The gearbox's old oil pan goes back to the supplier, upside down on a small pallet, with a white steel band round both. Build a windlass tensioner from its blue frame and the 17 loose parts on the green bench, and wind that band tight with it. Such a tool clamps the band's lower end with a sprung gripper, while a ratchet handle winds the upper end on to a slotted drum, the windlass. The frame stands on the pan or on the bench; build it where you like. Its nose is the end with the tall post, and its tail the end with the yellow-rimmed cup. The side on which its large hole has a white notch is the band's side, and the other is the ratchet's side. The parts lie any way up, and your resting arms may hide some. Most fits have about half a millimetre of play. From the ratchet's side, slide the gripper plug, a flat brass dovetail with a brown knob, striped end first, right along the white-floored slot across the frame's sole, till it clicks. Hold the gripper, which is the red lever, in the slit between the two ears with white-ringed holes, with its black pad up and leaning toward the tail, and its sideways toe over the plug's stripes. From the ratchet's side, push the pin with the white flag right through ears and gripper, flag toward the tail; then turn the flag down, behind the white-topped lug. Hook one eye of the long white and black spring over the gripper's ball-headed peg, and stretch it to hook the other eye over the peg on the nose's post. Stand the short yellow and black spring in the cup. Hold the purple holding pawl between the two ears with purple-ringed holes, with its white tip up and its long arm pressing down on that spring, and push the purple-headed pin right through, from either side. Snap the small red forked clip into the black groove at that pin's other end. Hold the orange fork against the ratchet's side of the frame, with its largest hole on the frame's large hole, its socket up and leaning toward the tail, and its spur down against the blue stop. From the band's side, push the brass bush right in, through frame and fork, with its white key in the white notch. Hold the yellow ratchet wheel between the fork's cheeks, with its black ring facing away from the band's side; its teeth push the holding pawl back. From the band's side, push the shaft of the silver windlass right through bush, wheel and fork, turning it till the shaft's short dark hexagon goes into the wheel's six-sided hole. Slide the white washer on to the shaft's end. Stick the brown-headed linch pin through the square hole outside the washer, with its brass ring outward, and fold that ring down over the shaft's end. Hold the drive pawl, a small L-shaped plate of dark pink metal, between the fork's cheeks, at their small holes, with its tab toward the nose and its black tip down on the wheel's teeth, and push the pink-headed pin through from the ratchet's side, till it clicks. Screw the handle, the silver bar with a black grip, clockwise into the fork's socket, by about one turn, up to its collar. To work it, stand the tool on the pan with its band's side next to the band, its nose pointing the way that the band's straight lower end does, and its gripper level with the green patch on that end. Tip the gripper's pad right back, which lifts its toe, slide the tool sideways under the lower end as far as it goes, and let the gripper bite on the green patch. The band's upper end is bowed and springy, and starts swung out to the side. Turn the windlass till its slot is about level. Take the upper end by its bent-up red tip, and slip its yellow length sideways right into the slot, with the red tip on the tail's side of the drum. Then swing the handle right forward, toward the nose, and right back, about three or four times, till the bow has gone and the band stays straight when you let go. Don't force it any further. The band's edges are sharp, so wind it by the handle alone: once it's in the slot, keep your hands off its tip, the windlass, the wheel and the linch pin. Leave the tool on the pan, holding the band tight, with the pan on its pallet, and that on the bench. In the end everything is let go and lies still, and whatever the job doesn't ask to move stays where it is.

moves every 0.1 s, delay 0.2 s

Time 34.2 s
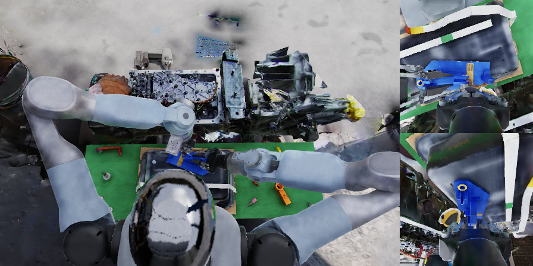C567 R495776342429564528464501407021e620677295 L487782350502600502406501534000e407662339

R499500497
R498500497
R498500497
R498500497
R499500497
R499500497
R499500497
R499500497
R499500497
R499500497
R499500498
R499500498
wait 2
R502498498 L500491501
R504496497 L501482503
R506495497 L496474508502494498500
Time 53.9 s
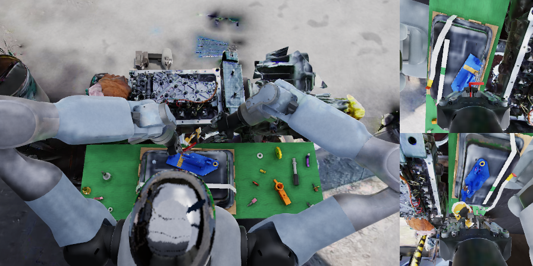C567 R502738346430571488517501401028e615658293 L486756340525597504481501598006e406622307

R497506499
R497504501
R498503502
R497504501
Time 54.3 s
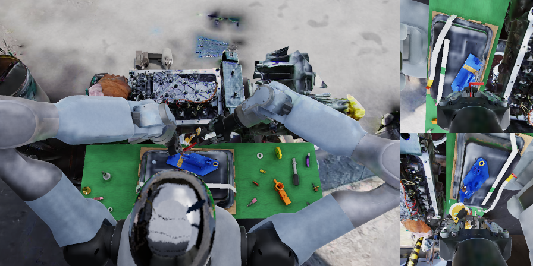C567 R500741345431571486519500402028e613657296 L486756340525597504481501598006e406622307

R498503501
R497503500
R497503500
R497502499
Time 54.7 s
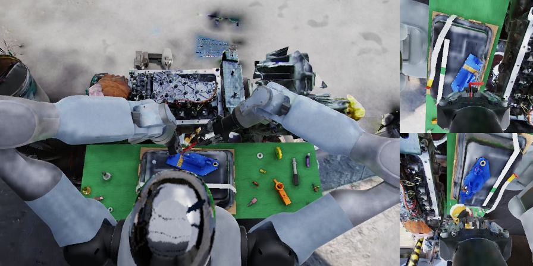C567 R499742345431571487519500402028e613658297 L486756340525597504481501598006e406622307

hold
hold
R500500500500499500472
R500500500500499500472
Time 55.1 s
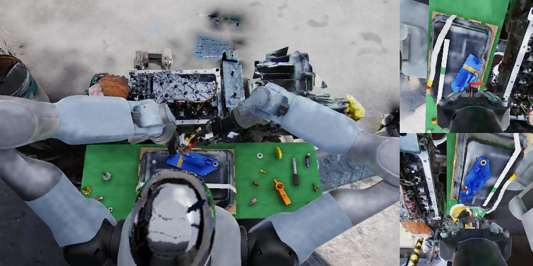C567 R498743345431571486519500402028e612658297 L486756340525597504481501598006e406622307

R501500501500500500482
R501500501500500500483
R501500501500500500484
R501500501500500500484
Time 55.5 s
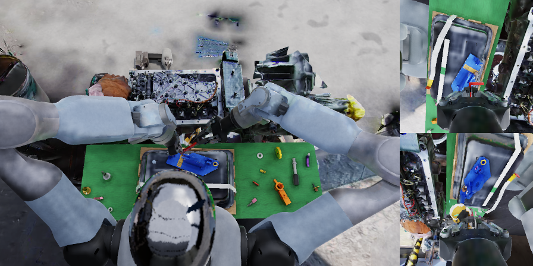C567 R498743345431571486520500402017e612657298 L486756340526597504481501598006e406622307

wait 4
L500500500500501500514
L500500500500501500511
L500500500500500500509
hold
hold
hold
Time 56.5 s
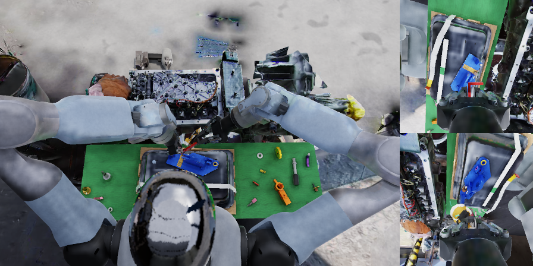C567 R498743345431571486520500402017e612658298 L486756341525597504482500598016e406622307

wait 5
L498492499
L496485499
L495473500501500498500e498483469
L495466500501500496500e496481461
L494478502
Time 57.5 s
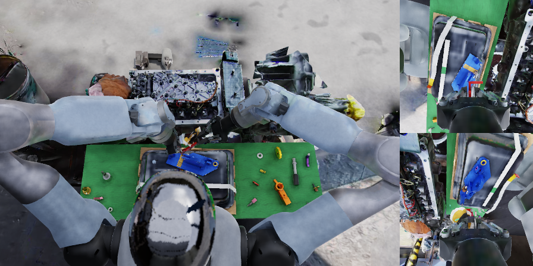C567 R498743345431571486520500402017e612658297 L485750340527596503482502598016e404621302

R502493503500501501490 L501478503502500493500
R504486507499503502490 L508471501502500487500e472503475
R503488507 L506477502502500489500e481501478
R494485514499504504490 L506492501502500492500
